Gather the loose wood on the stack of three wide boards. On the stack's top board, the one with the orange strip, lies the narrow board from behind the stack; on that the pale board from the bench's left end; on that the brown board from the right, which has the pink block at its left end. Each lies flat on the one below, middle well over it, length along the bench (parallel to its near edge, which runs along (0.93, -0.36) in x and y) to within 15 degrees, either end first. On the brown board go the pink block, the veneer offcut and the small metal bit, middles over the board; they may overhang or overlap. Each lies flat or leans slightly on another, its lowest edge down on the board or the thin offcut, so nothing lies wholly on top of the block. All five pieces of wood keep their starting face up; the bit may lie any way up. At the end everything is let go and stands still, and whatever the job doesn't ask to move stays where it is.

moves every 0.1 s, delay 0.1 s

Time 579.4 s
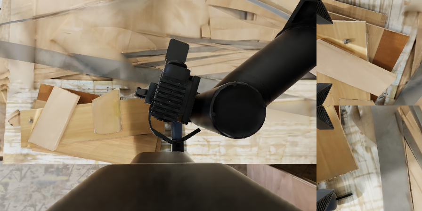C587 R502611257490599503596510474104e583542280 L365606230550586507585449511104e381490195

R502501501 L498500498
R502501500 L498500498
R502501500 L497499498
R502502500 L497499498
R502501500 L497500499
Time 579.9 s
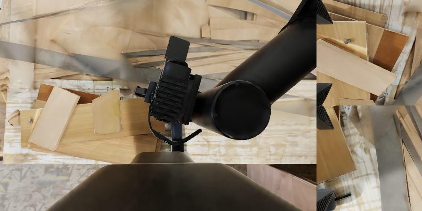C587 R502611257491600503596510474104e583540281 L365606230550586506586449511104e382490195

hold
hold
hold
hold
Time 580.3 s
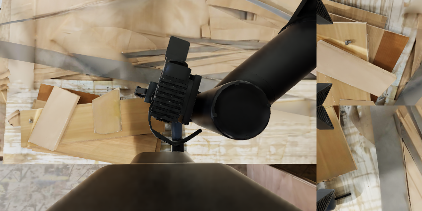C587 R502612257491600503596509474104e583540281 L364606230550586506586450511104e382490195

hold
hold
hold
hold
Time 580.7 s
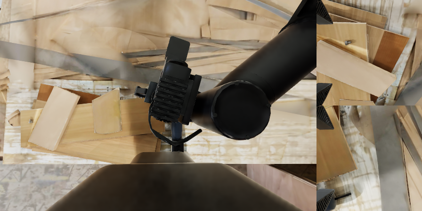C587 R502612257491600503596509474104e583540281 L364606230550587506586450511104e382490195

hold
hold
hold
hold
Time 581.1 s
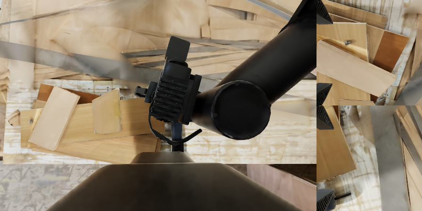C587 R502612257491600503596509474104e583540281 L364606230550587506586450511104e382490195

hold
hold
hold
hold
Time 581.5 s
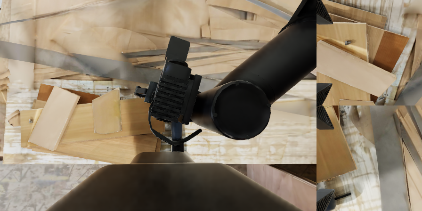C587 R502612257491600503596509474104e583540281 L364606230550587506586450511104e382490195

done
